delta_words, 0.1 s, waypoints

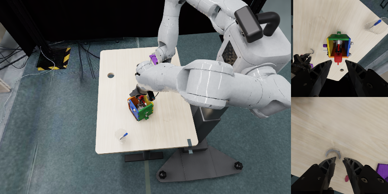R 114 1032 751, 0 100 0, -49 0 87, 25. L -27 840 510, -15 96 24, -84 0 -54, 38. Camera 1071, 0 86 50, 100 0 0

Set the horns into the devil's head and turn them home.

R down 17 tipaway 0 close 1 L right 0 open 1
